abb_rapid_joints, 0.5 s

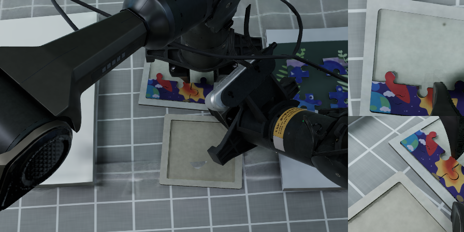R joints 37 113 -37 -17 -31 9, 319 -28 16, 54 55 -64, 71 -70 -1, 0. L joints -42 128 -106 4 64 -45, 370 -7 30, 12 -1 -99, 3 -100 1, 32. Camera -25 19 711, 43 2 -90, 1 -100 -2
T_ROB_R: MoveAbsJ [36.6,112.7,-36.6,-17.2,-30.7,9.0], vmax, fine, tool0;
T_ROB_R: g_MoveTo 0.0;
T_ROB_L: MoveAbsJ [-41.7,127.8,-105.9,4.2,64.2,-44.6], vmax, fine, tool0;
T_ROB_L: g_MoveTo 32.5;

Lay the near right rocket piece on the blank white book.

T_ROB_L: MoveAbsJ [-42.1,127.9,-107.4,5.2,64.2,-45.3], vmax, fine, tool0;
T_ROB_L: g_MoveTo 35.2;
